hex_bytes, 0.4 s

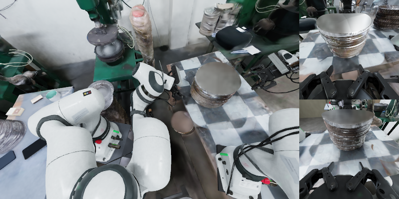R 539 646 445, -72 70 -4, -6 -1 100, 90. L 142 642 410, 71 70 6, 9 0 -100, 90. Camera 708, -9 87 49, 99 10 0

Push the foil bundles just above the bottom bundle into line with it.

7FD8068047F97F87FF0007F47F97ED800800800003
